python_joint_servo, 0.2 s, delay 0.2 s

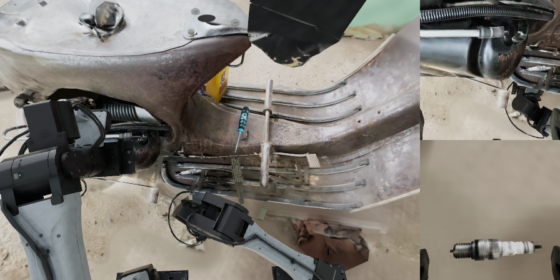R joints 60 163 75 28 40 47, 313 98 34, 75 1 -67, 3 -100 2, 97. L joints 14 76 99 -83 6 10, 275 278 571, 50 2 -86, 3 -100 0, 98. Camera 37 52 1068, 48 -1 -88, -4 -100 -1
right.servo_j([1.048, 2.837, 1.301, 0.486, 0.699, 0.821])
right.gripper.move(0.097)
left.servo_j([0.242, 1.324, 1.721, -1.449, 0.105, 0.180])
left.gripper.move(0.098)

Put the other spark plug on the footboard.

right.servo_j([1.022, 2.863, 1.327, 0.490, 0.646, 0.784])
right.gripper.move(0.098)
